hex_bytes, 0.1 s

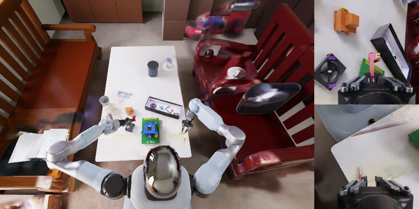R 247 1287 536, -19 92 -35, -87 1 50, 19. L -175 1250 628, 57 66 49, 64 -73 24, 9. Camera 1383, 2 85 53, 100 -2 0

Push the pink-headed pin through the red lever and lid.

7C57E782C87B8007DAD1975B81E7F878F7D97A3FFF
